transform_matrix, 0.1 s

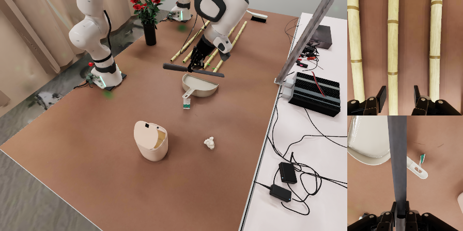R 536 -450 242, -41 -18 -90, 57 -82 -10, 17. L 484 360 69, -1 -2 -100, -100 -2 1, 48. Camera 817 -1084 770, -32 52 -79, 87 49 -3
right matrix: 0.717 0.567 -0.407 0.536 0.547 -0.818 -0.177 -0.450 -0.433 -0.096 -0.896 0.242; gripper: 0.017
left matrix: 0.022 -1.000 -0.010 0.484 -1.000 -0.022 -0.017 0.360 0.016 0.011 -1.000 0.069; gripper: 0.048

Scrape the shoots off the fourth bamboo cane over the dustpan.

right matrix: 0.717 0.566 -0.407 0.536 0.546 -0.819 -0.177 -0.451 -0.433 -0.096 -0.896 0.242; gripper: 0.000
left matrix: 0.014 -1.000 -0.008 0.497 -1.000 -0.014 -0.005 0.366 0.005 0.008 -1.000 0.066
